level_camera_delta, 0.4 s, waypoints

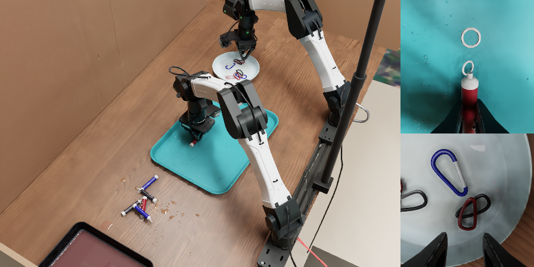R 170 1074 1342, 1 100 0, -16 1 99, 34. L -9 1102 938, 1 100 -2, 81 -2 -58, 12. Camera 1120, 0 76 66, 100 0 0

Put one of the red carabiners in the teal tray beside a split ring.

R503511504500485500501 L500497501501500500515
